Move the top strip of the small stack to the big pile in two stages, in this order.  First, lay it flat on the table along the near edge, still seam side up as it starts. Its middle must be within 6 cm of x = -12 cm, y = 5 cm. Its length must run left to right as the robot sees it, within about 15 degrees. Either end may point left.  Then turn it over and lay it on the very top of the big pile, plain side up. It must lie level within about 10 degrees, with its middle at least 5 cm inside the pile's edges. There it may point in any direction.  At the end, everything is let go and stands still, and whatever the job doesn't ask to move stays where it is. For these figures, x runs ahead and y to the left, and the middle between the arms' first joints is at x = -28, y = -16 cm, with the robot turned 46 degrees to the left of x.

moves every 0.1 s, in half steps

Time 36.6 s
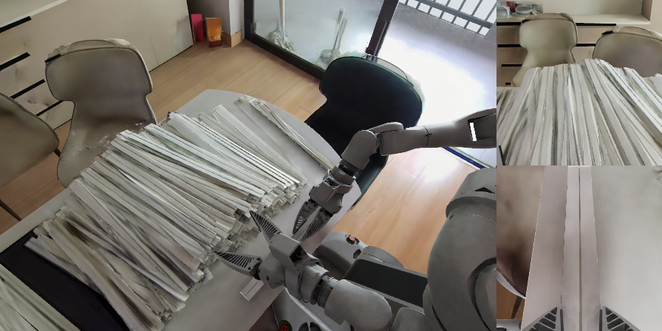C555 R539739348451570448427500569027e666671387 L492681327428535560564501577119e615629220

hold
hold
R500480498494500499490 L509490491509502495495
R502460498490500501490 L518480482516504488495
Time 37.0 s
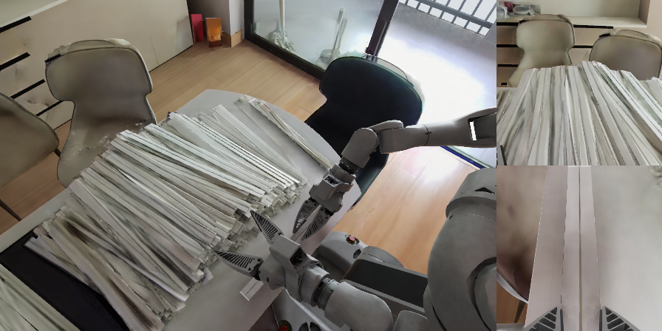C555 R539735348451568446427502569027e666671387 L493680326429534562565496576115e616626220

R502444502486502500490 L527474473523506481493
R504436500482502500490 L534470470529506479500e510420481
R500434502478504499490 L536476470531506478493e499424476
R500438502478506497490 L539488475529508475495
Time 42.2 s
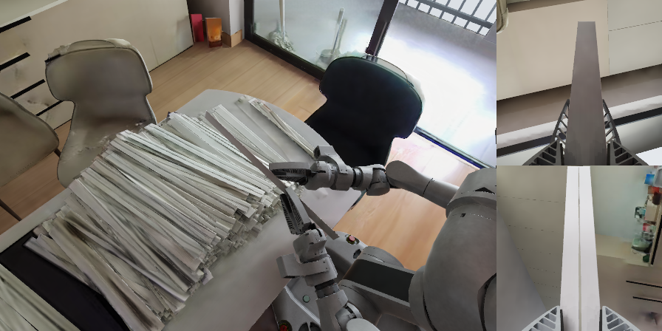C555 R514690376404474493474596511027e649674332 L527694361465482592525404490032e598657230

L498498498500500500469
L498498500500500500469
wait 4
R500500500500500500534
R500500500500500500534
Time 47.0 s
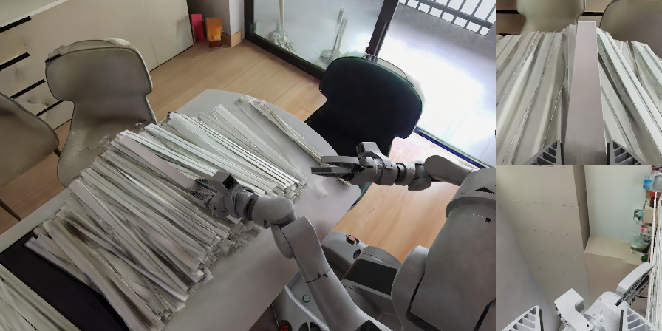C555 R551695384404474493474596511058e672669336 L459711376427545551557500582031e555677255

hold
hold
L500504500
L502506502
L502506502
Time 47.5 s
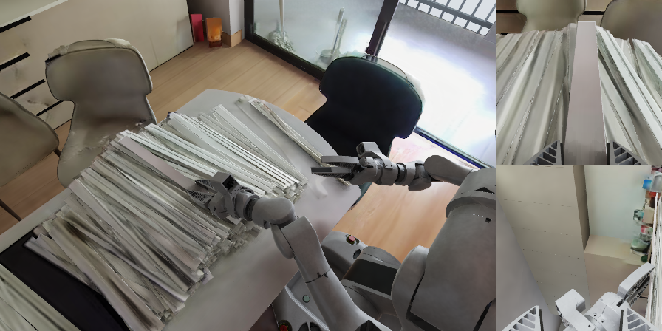C555 R551695384404474493474596511058e672669336 L459711375427545551557501582031e555677255

L500504502
L500504502
L500504500
L502506500
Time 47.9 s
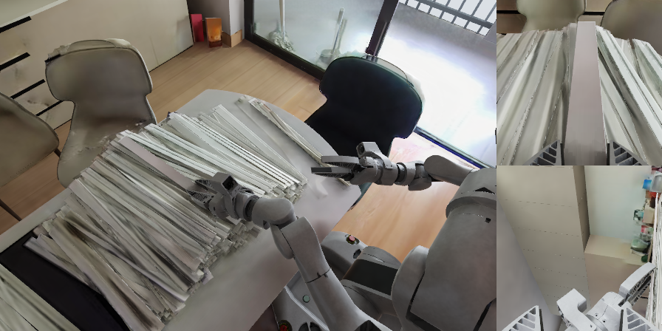C555 R551695384404474493474596511058e672669336 L458712376426545551557501582031e555677255

L502508500
L502508500
L500500500
hold
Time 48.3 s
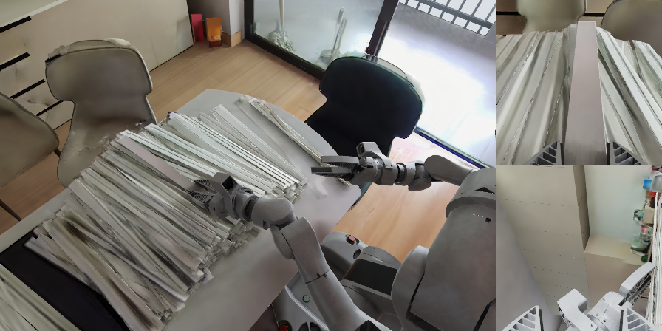C555 R551695384404474493474596511058e672669336 L458712376426545551557500582031e555677255

hold
hold
L500502500500500500529
L500502500500500500529
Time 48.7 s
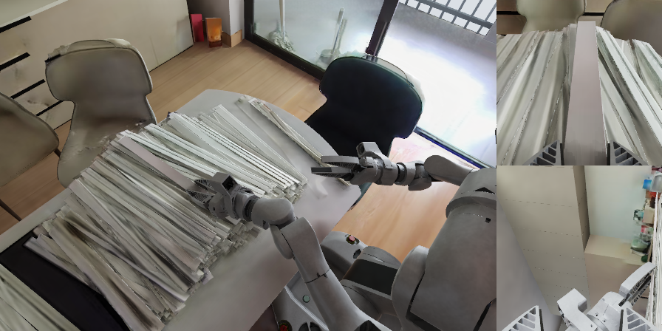C555 R551695384404474493474596511058e672669336 L458712376426545551557501582042e555677255

L500494500500500500527
L500488500500500500507
L509460493
L520434488
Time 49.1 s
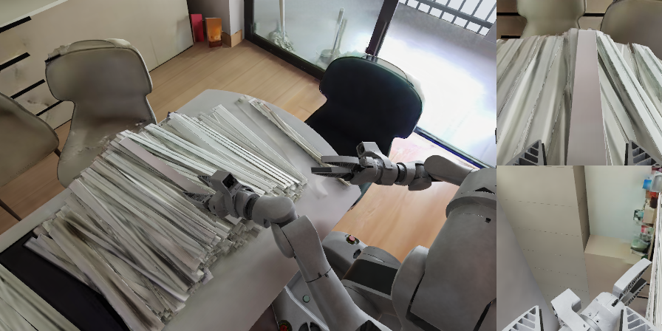C555 R551695384404474493474596511058e672669336 L459709375426545550557501582058e555677255

L539412477
L554404466
L552414466
L544430471
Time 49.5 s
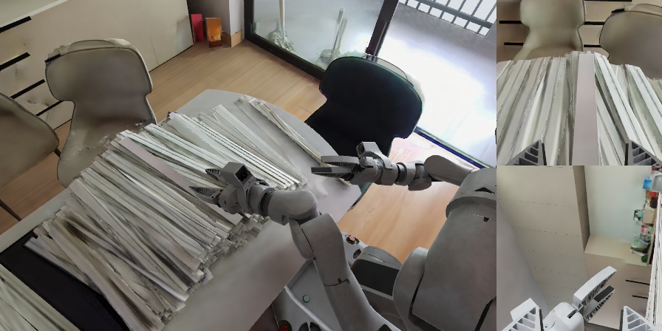C555 R551695384404474493474596511058e672669336 L468690369426545551557501582059e560677254

L524464485
L508488497
hold
hold
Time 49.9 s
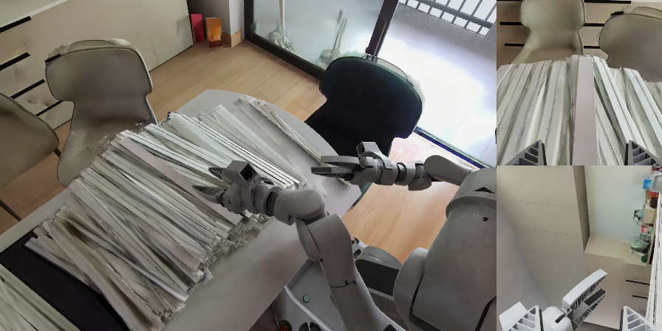C555 R551695384404474493474596511058e672669336 L470687367426545551557501582059e562677254

hold
hold
hold
hold
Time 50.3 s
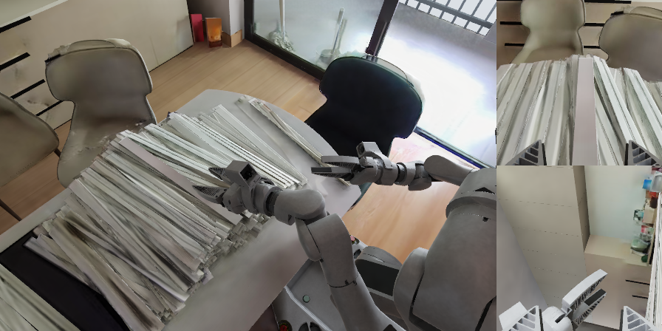C555 R551695384404474493474596511058e672669336 L470687367426545551557501582059e562677254

hold
hold
hold
hold
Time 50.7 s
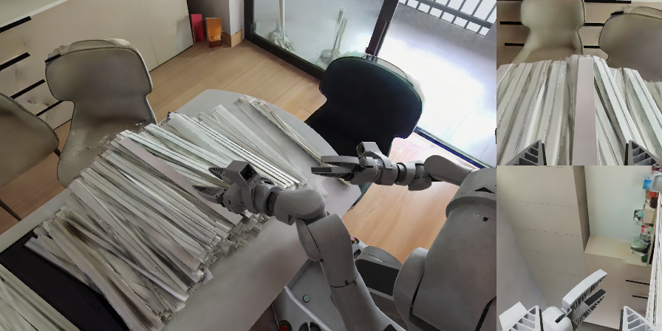C555 R551695384404474493474596511058e672669336 L470687367426545551557501582059e562677254

hold
hold
hold
hold
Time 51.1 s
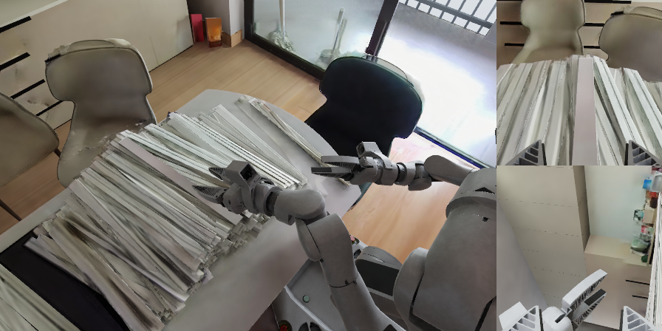C555 R551695384404474493474596511058e672669336 L470687367426545551557501582059e562677254

done
